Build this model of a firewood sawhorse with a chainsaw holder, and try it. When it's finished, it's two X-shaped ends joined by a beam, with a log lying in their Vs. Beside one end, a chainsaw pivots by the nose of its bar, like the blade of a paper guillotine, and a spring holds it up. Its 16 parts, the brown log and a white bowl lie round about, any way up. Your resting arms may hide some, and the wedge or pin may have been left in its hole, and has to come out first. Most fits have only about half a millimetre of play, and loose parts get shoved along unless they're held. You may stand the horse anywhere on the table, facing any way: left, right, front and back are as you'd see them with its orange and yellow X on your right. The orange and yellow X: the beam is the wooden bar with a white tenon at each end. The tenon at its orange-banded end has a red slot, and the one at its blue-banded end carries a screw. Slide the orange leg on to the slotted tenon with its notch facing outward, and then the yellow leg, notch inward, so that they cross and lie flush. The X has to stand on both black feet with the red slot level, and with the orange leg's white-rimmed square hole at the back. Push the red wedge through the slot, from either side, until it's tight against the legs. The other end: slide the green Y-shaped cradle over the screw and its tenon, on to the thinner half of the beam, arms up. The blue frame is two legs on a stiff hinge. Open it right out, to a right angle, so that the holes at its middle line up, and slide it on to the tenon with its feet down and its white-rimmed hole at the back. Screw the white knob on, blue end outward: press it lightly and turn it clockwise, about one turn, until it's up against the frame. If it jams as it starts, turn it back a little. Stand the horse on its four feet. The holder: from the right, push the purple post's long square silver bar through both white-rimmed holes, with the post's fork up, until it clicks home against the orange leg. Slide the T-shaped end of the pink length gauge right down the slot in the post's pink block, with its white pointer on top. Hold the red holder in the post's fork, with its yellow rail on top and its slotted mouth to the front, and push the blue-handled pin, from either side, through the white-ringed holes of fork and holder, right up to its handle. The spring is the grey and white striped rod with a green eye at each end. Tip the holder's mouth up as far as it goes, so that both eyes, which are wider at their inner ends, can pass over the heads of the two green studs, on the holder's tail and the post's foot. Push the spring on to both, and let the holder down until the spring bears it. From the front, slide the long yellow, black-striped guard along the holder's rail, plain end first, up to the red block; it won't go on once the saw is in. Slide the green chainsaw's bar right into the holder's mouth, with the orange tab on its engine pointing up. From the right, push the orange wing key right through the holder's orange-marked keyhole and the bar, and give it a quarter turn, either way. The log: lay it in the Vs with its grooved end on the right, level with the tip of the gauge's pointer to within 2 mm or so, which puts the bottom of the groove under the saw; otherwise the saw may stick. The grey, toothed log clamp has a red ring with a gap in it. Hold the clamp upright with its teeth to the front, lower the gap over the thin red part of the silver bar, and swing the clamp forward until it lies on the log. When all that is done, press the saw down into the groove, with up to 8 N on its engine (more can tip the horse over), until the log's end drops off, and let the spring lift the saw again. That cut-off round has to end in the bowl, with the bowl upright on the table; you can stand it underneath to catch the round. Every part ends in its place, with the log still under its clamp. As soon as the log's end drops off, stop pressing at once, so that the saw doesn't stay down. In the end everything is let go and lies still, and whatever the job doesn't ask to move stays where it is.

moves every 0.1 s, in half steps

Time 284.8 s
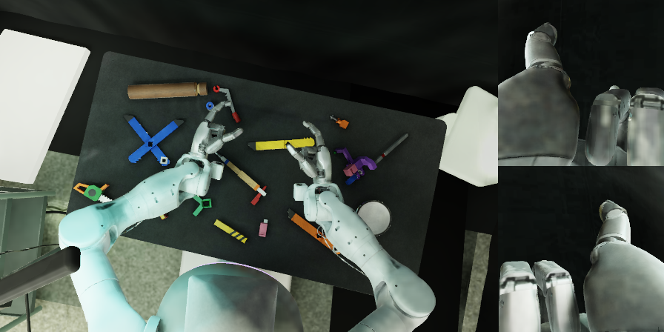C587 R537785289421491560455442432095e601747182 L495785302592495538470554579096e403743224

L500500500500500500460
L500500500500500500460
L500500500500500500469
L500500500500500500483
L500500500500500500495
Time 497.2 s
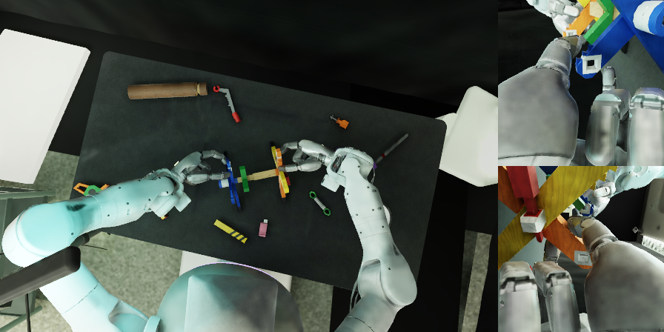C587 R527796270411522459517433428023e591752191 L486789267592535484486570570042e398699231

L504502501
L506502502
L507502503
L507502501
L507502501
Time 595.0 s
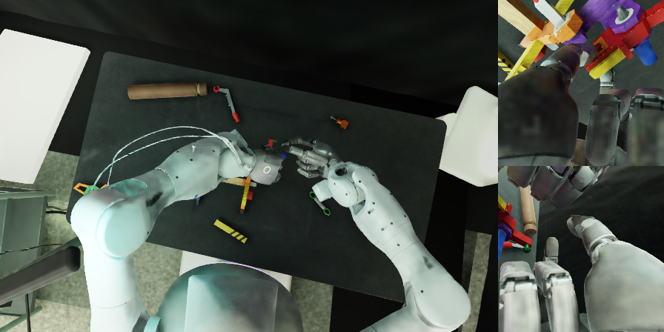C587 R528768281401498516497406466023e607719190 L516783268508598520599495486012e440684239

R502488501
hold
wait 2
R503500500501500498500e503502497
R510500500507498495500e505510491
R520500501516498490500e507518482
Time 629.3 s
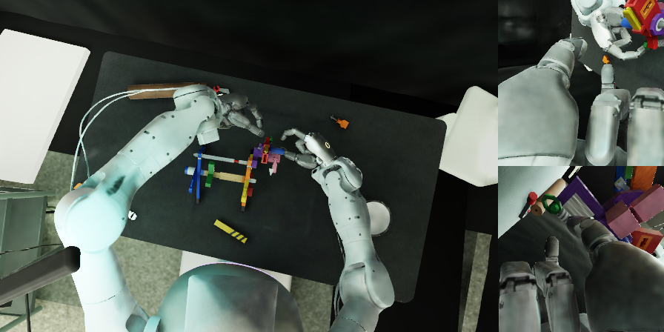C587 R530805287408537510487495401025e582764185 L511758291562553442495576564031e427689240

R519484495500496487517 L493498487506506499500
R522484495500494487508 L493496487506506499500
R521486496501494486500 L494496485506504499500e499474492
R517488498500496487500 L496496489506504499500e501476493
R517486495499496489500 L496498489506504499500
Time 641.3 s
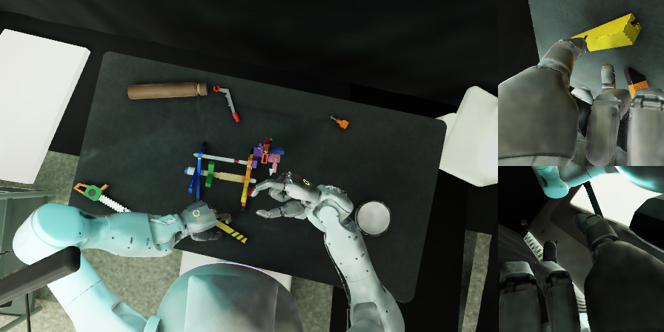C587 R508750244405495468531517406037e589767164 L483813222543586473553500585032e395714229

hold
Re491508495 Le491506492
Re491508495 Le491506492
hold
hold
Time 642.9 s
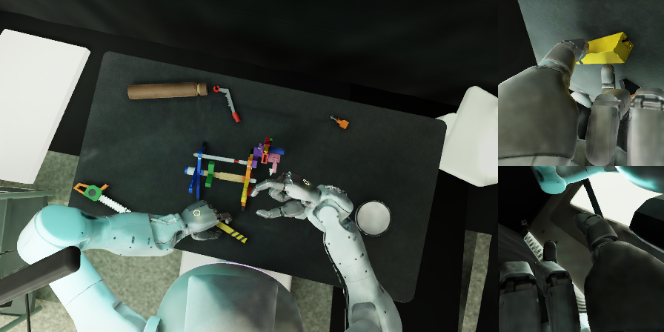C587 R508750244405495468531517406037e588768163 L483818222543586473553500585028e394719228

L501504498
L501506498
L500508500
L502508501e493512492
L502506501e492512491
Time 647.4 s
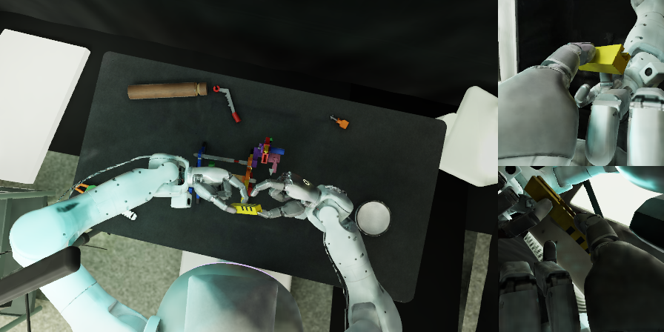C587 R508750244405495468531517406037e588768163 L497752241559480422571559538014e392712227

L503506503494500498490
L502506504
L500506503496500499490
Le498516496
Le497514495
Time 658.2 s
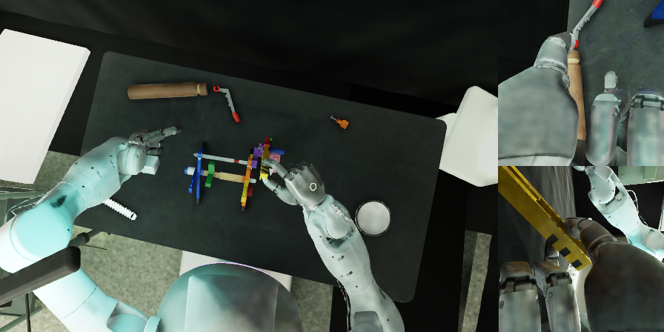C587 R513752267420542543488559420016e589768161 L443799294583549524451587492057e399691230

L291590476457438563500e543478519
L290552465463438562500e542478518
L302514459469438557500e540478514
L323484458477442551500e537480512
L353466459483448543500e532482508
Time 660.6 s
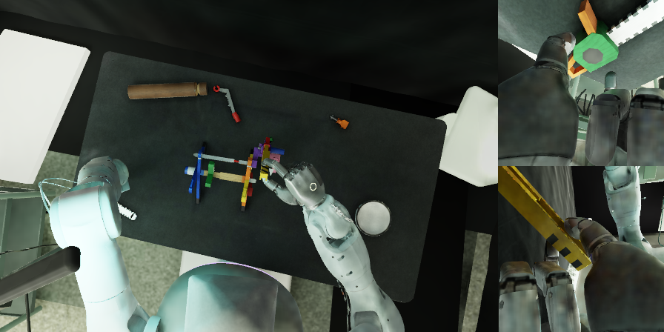C587 R513752267420542543488559420016e589768161 L380812248493600503448499414057e425692241

L497510500e529518508
L497510500500500500494e537518509
L500510503500500500494
L501508498
L501508498
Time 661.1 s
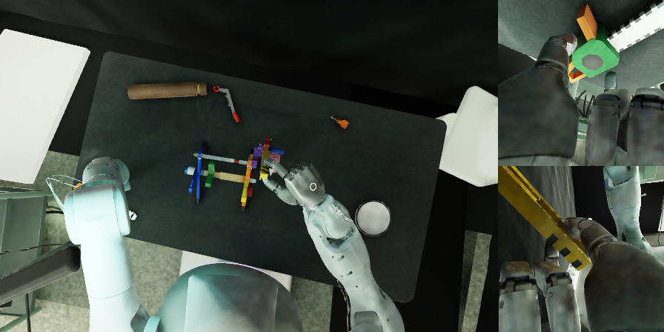C587 R513752267420542543488559420016e589768161 L380815248492600504449499414054e430696242

L500508500e517512504
L500508500e520514503
L500504500
L500504500
L500506500
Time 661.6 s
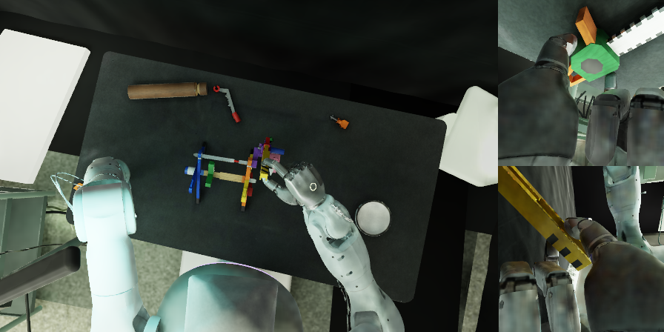C587 R513752267420542543488559420016e589768161 L379817248492600504449499414054e432698243

L500508500
L500508500
L500508500
L500508500
L498506499e512510502
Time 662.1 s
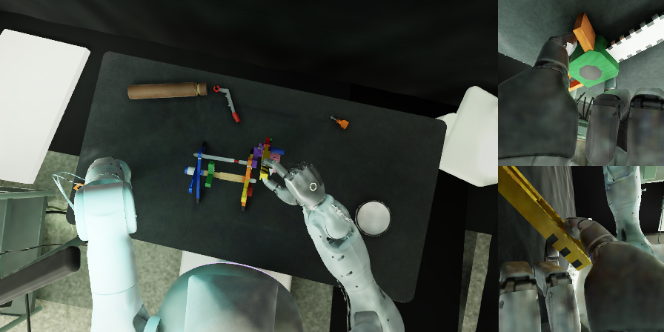C587 R513752267420542543488559420016e589768161 L380819248492600504449499414054e432700243

L498504499500500500460e512506502
L502502501500500500460
L500500500500500500463
L500500500500500500463
L500500500500500500463
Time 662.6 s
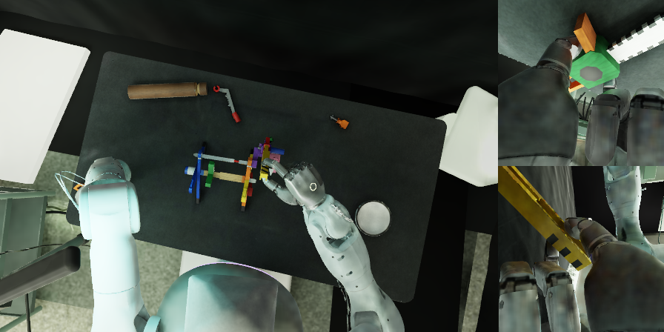C587 R513752267420542543488559420016e589768161 L379819248492600504449499414041e433700243

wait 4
L500466500
L500430500
L502454504
L500490503
hold
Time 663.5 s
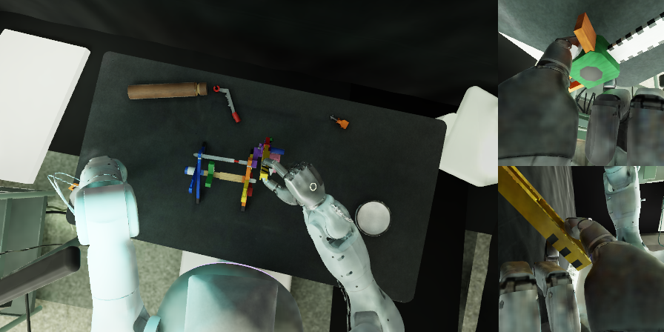C587 R513752267420542543488559420016e589768161 L379810248492600504449499414041e435693242

hold
L502500504501504498490e500498500
L505500517501510498490e501496498
L508498537504520498490e504494498
L516494557507530495490e507490498
L525492571508540493490e507486498
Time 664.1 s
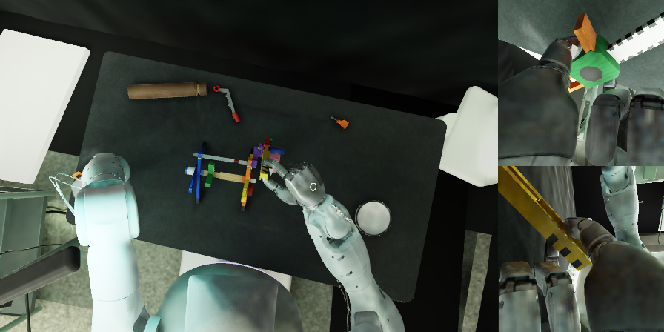C587 R513752267420542543488559420016e589768161 L382810258496600509433504426041e436691241

L535490584511548493490e508484496
L546486596511552493490e509484495
L560480604512558492490e511482496
L574476608513566490490e512478494
L590470608513570490490e511478493
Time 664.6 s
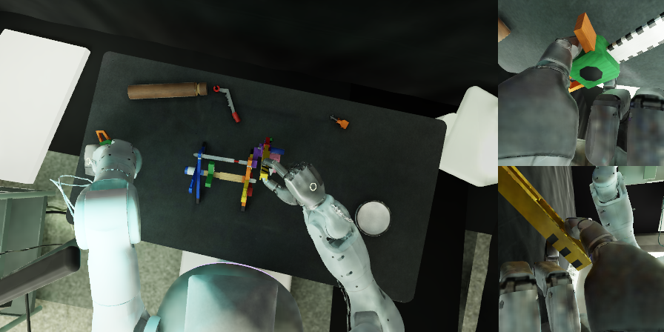C587 R513752267420542543488559420016e589768161 L398805286512598517405516475041e438686240

L602462603513570490490e512476492
L614456594513572490490e515476491
L626452583513574490490e515476491
L631448567513574490490e513476490
L631446551510574490490e514476488
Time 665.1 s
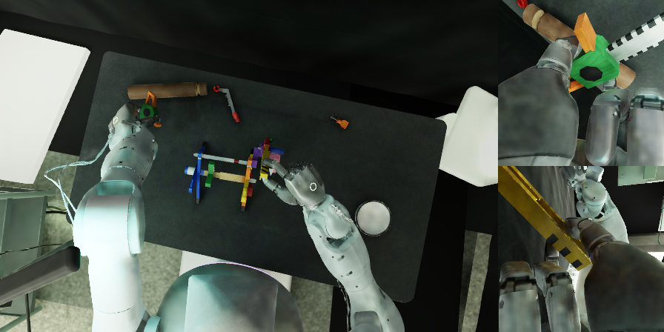C587 R513752267420542543488559420016e589768161 L428794307531594513411524539041e442680238

L631444535508574493490e514478488
L626444519507570495490e513476487
L616446503505566497490e513478487
L604450491504564498490e513478487
L592454484503558500490e510480488
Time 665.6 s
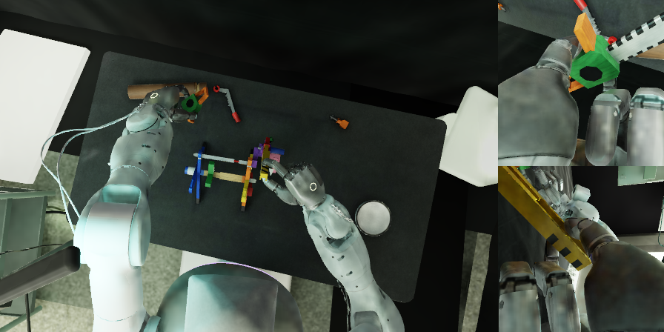C587 R513752267420542543488559420016e589768161 L464778311538592492462523589041e445673234

L577460477502552501490e509482489
L563464476500546503490e509484489
L550468476499540504490e508486491
L539474477499534504490e508488491
L531480481500526503490e506490492
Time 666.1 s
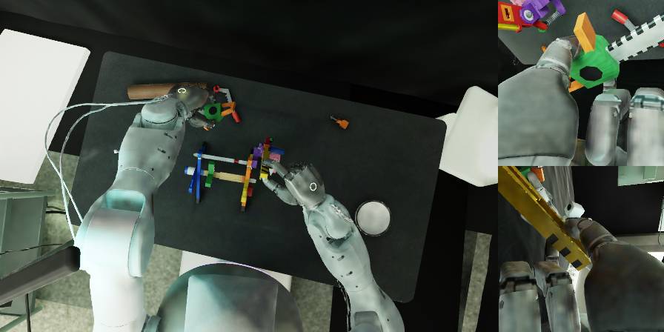C587 R513752267420542543488559420016e589768161 L478770304528593478498523597041e448670232

L521486486499518502490e504494495
L512492492499510502490e503496497
L503496497e501498498
hold
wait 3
R500504503
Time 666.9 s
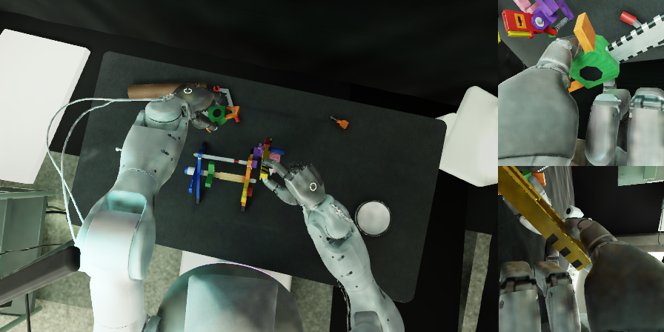C587 R513753267420542543488559420016e589768161 L480768303526594476504524597041e448669231

R501506506498500499490
R499504504
R499504504
R499504504
R499502504497498500490
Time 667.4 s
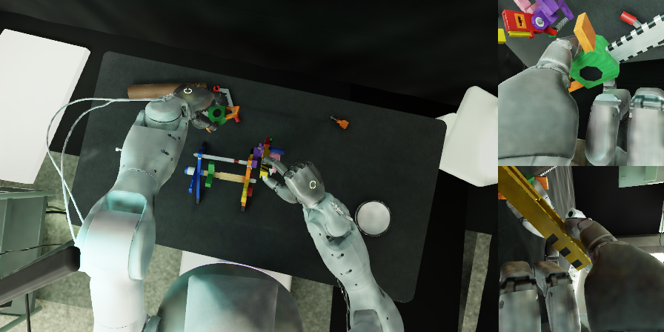C587 R513754268420543542489558419016e589768162 L480768303526594476504524597041e448669231

R501504506
R501504506
R499504504
hold
hold
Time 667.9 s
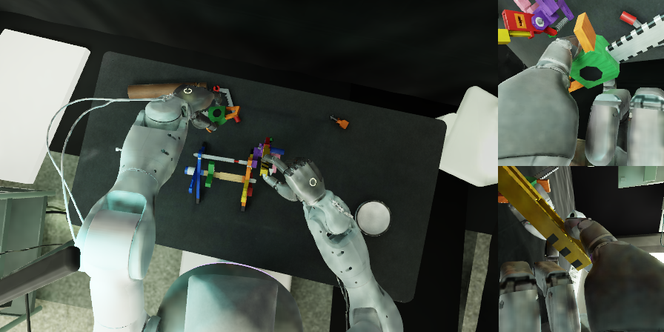C587 R513755269420543541489557419016e589768163 L480768303526594476504524597041e448669231

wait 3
R500500503
R499502504
R500504503
R502506504
R501506506
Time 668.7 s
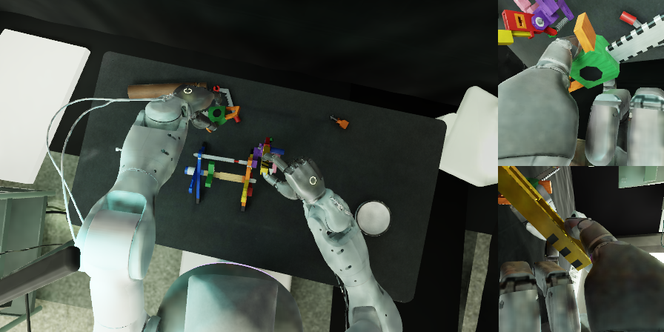C587 R513756270420543541489557419016e588768163 L480768303526594476504524597041e448669231

R500506503
R500506503
R500506503
R502506504
R501506506
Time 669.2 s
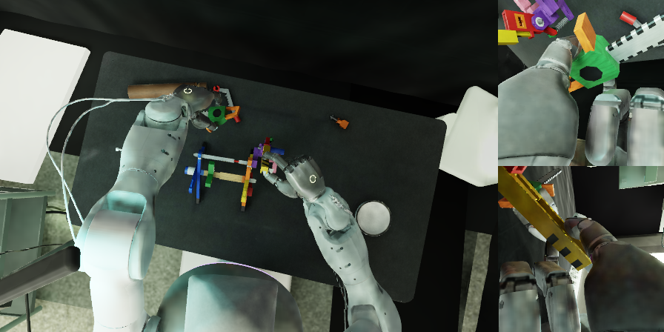C587 R513758271420543541489557419016e588768164 L480768303526594476504524597041e448669231

R499506504
R500506503
R502506504
R501506506
R499506504
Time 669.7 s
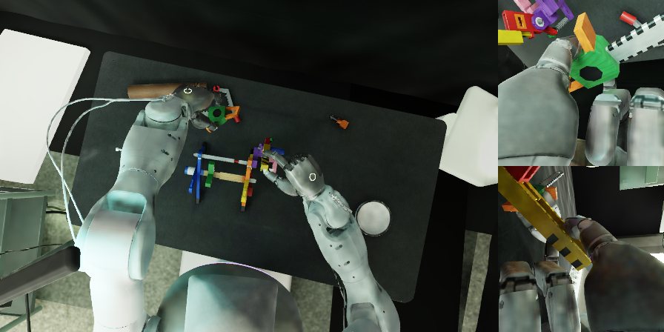C587 R514759272420543541489557419016e587769164 L480768303526594476504524597041e448669231

R500506503
R500506503
R500506503
R500506503
R502506504
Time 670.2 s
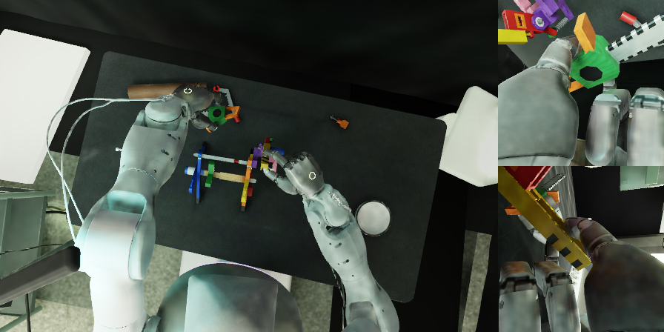C587 R514761273420543541489557419016e587769165 L480768303526594476504524597041e448669231

R501506506
R499506504
R500506503
R502506504
R501506506
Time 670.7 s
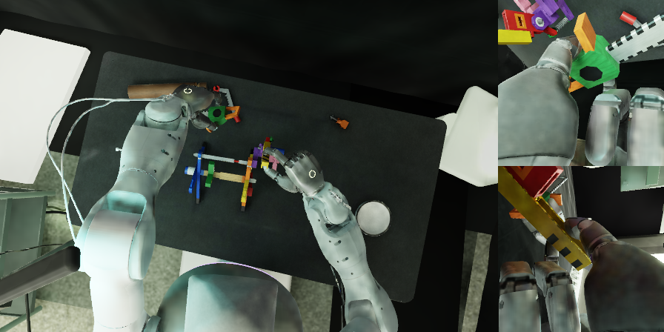C587 R514763275420543541489557419016e586769166 L480768303526594476504524597041e448669231

R499506504
R500504503
hold
R500500500
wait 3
R501504496506500499490
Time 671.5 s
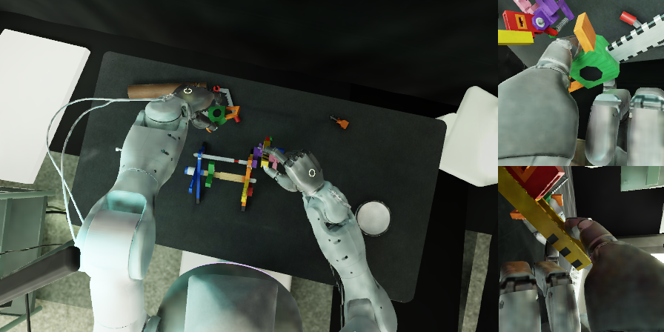C587 R514763275419542541489558419016e586770166 L480768303526594476504524597041e448669231

R499504492511500499490
R498504490511500499490
R499504492510500498490
R499504492510500498490
R499504492508500499490
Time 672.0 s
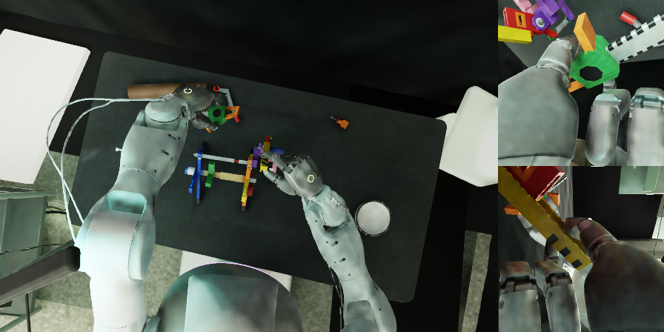C587 R513764273420539546490566426016e585770164 L480768303526594476504524597041e448669231

R499504494506500499490
R499504494507500498490
R499504494508500499490
R499504494508500499490
R498504493508500499490e510494500
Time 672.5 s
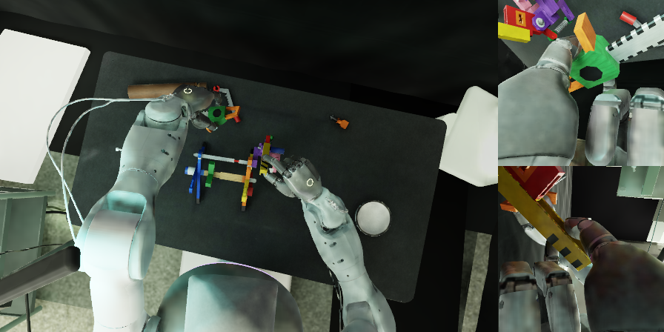C587 R513765271421537548491571430016e585771163 L480768303526594476504524597041e448669231

R498504493508500499490e512492502
R499504494508500499490
R501504493510500498490
R501504493508500499490
R500502497
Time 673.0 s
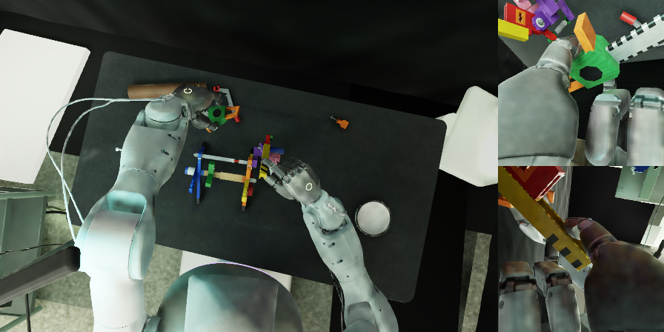C587 R513766269421534551491577437016e586770162 L480768303526594476504524597041e448669231

Re507494503
Re507494503
hold
hold
hold
R500500500500500500522 L504504511505498494490
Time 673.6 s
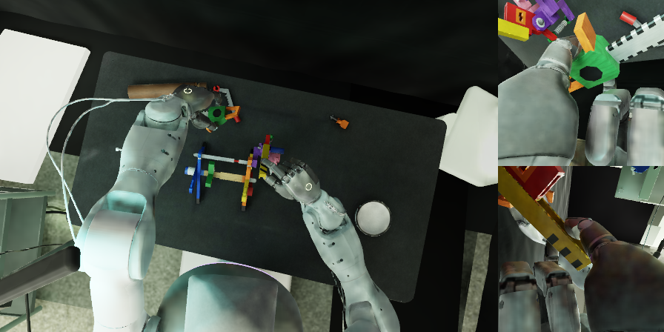C587 R513766269421533551492577437017e587769163 L480768303527593477504523597041e447669231

R500500500500500500522 L508506522509496489490
R511500496500500500514 L507508523510494488490
R522498492 L507508523510494488490e457518515
R525496492e528480494 L510508523511494486490e453520516
R526496493e529476495 L508506525513494484490
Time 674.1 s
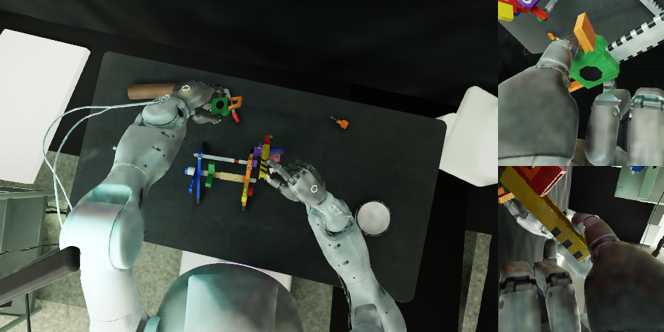C587 R516765268421533551491577437032e590767162 L483770309538592487502513599041e441673234

R525492497496502499500 L511506522513494487490
R524488499492502501500 L512504523513492487490
R523486503489502501512 L510502516510494490490
R521484506487502500512 L507502508508496493490
R519480508489502501506 L508500506505496494490e485508503
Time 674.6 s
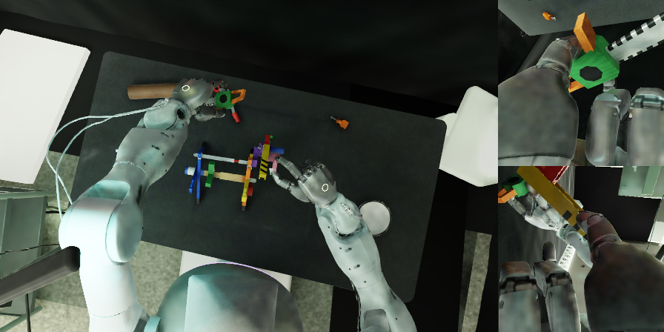C587 R523762269422538549490570430042e596762160 L486771314548588499498502600041e439677236

R518480507489504501500 L508500506505496494490e483508505
R518482507489504501500 L505500507507496495490
R516484505489502501500 L505502504505498497490
R518484507489502501500e517482504 L506500502505498497490
R519482508489502501500 L509498502507496495490
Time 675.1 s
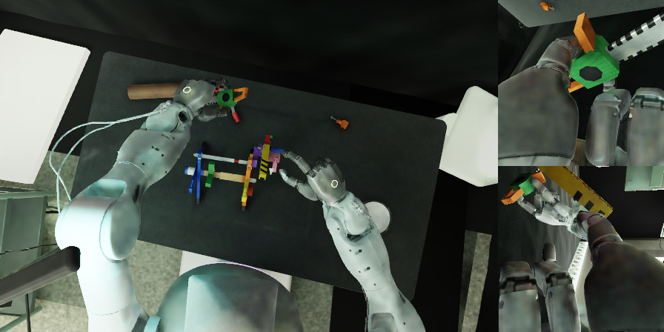C587 R528757270422542547487562423043e599758160 L488770315551586505495497600041e437678237

R518482507489502501500 L509496502507496495490
R519480508489502501500 L507498501505498497490
R519480508487502500500 L507498501505496497490
R516484505490502500500 L507498501504496495490
R515484507489502501500 L508496499505498497490
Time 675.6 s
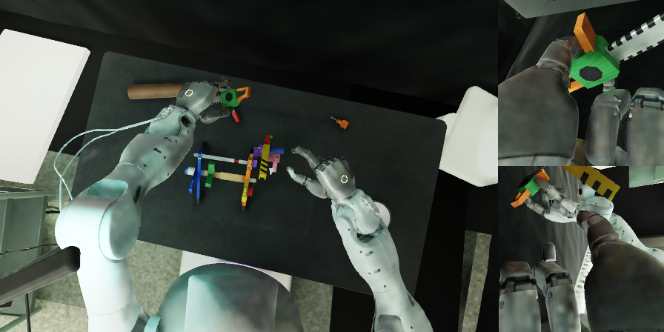C587 R533753272423546544485554417043e602755161 L490770315554583510492493599041e437679237

R517482508485502503500 L508494496505496497490
R518480509485502503500 L511494496505496497490
R518482509485504503500 L510494498507496498490
R511488506490502502500 L506496499
R509486508483500505500 L511494496505498497490
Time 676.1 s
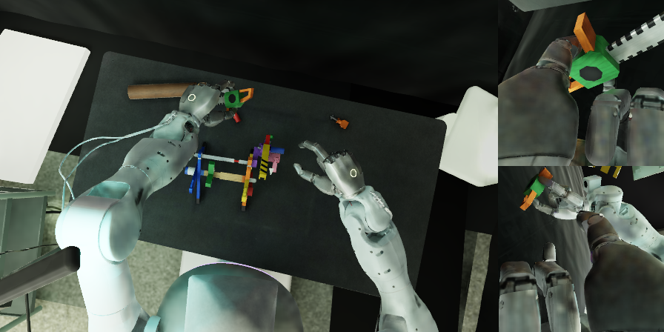C587 R537748274422550538482540410043e604752162 L492768314556581516489487599041e437678237

R513482513473502509500 L516490493509496495490
R510486510481502505500 L512492494507496498490
R504490511479500507500 L512492494507494498490
R503488515470500512500 L518488491511494496490
R497490516469498513500 L512494494507496498490
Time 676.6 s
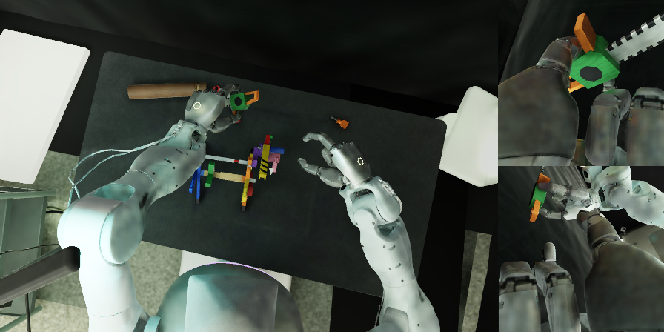C587 R539745278418551525479514403043e604750168 L496766312558578525485480597041e438677236

R493494515467498515500
R489498514467498515500
R486500514470498515500
R483500515469498516500
R482502513469498516500
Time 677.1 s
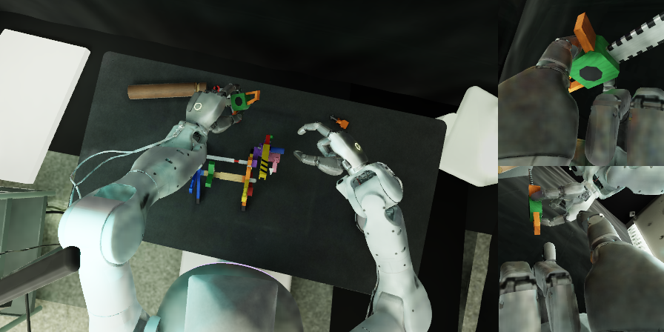C587 R536745282410544509481480404043e600752177 L497766312557578526484479597041e439677236

R480504515469498516500
R479506517469498516500
R477506515473500514500 Le489504501
R479506514474502513500 Le489504501
R480506515476504511500e504480521
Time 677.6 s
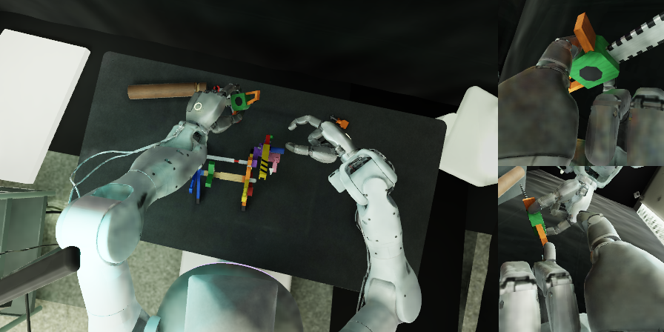C587 R530747285405531499485452414043e595752185 L497766312557578526484480597041e438677236

R479508517478506511500e509472520
R485508516479508507500
R480508515481508505500
R479508517484508507500
R485508516485510506500
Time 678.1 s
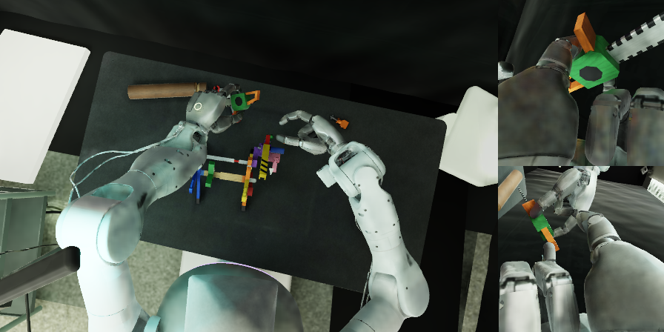C587 R524750290403524501483436425043e597746190 L497766312557578526484480597041e437677236

R483508515485512503500e516456515
R482510516486512502500e512458517
R483508517489512501500
R482508516490514500500
R480508515490514500500e503464518
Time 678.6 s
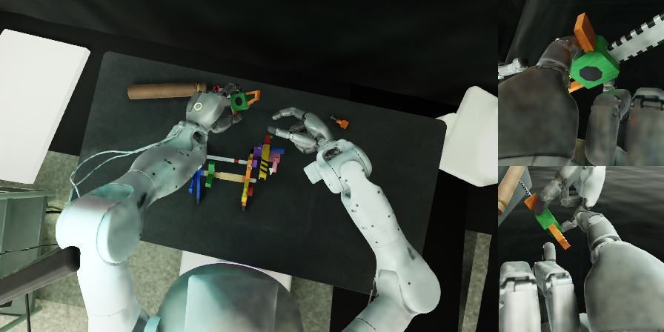C587 R519753294403524510475427437043e598737195 L497766312557578526484480597041e437677236

R480508515491514498500
R482508516493516497500
R480510515493516497500
R482508516493516497500
R480508515493514497500
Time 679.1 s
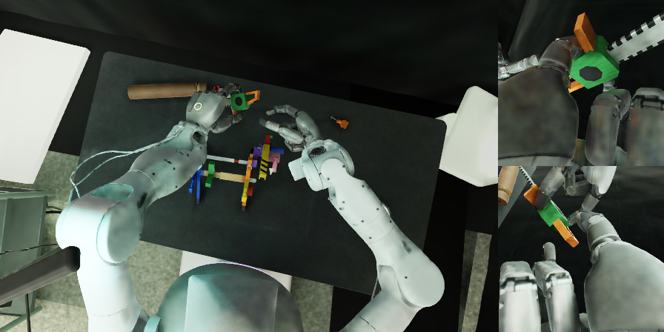C587 R515755298406527522465423446043e597730200 L497766312557578526484480597041e437677236

R480508515494514495500
R483508515494516495500
R488504508497510497500
R488504508497508497500
R487508510495510496500e487472520
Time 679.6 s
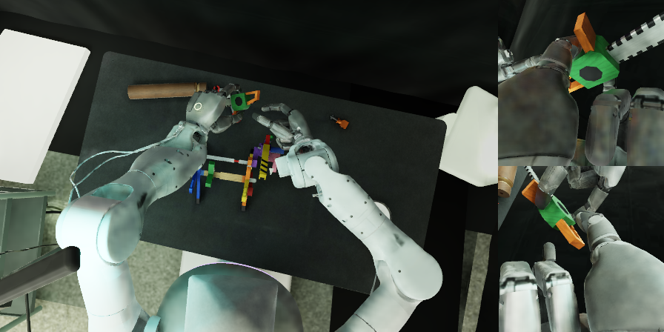C587 R511758302411532532456422456043e593724206 L497766312557578526484480597041e437677236

R487504510497510497500
R490504510497510497500
R488506508496508499500
R488504508496508499500e486470517
R492504507497508497500e487464516
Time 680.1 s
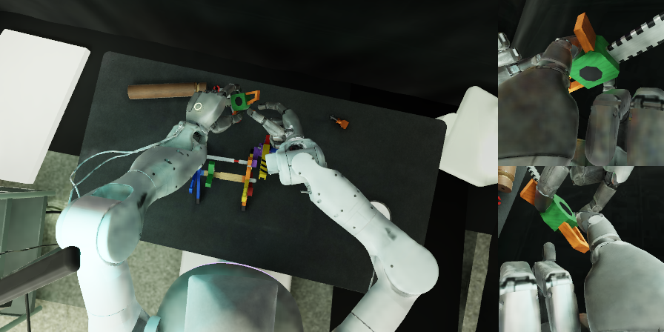C587 R508759304414535538451421463043e590719210 L497766312557578526484480597041e437677236

R494500508500506497500
R492504507498506499500
R491504505498506499500
R492504504498504499500e486470512
R495504503496504499500e486462512
